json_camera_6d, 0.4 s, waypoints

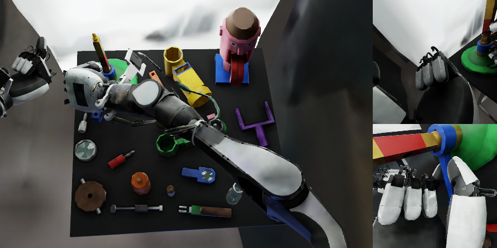R -193 -89 896, -1 22 98, 99 10 -1, 10, tips 43 84 58, 44 49 63, 24 70 -1, 38 69 -17, 50 68 -32. L -380 -192 856, -24 -96 16, 70 -6 71, 97, tips 19 -127 78, 16 -4 80, 20 -72 15, 37 -71 4, 53 -69 -8. Camera 854, 0 -37 -93
{"right": {"position": [-0.193, -0.089, 0.896], "rotation": [0.102, -0.971, 0.218, 0.995, 0.102, -0.011], "gripper": 0.010, "thumb": [0.043, 0.084, 0.058], "index": [0.044, 0.049, 0.063], "middle": [0.024, 0.070, -0.001], "ring": [0.038, 0.069, -0.017], "little": [0.050, 0.068, -0.032]}, "left": {"position": [-0.380, -0.192, 0.856], "rotation": [0.672, -0.278, -0.686, 0.702, -0.055, 0.710], "gripper": 0.097, "thumb": [0.019, -0.127, 0.078], "index": [0.016, -0.004, 0.080], "middle": [0.020, -0.072, 0.015], "ring": [0.037, -0.071, 0.004], "little": [0.053, -0.069, -0.008]}}

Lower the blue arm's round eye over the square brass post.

{"right": {"position": [-0.191, -0.086, 0.897], "rotation": [0.105, -0.967, 0.234, 0.994, 0.105, -0.011], "gripper": 0.025, "thumb": [0.043, 0.087, 0.059], "index": [0.044, 0.046, 0.065], "middle": [0.024, 0.070, -0.001], "ring": [0.038, 0.069, -0.017], "little": [0.050, 0.068, -0.032]}, "left": {"position": [-0.380, -0.192, 0.855], "rotation": [0.676, -0.265, -0.688, 0.703, -0.049, 0.710], "gripper": 0.097, "thumb": [0.019, -0.127, 0.078], "index": [0.016, -0.004, 0.080], "middle": [0.020, -0.072, 0.015], "ring": [0.037, -0.071, 0.004], "little": [0.053, -0.069, -0.008]}}
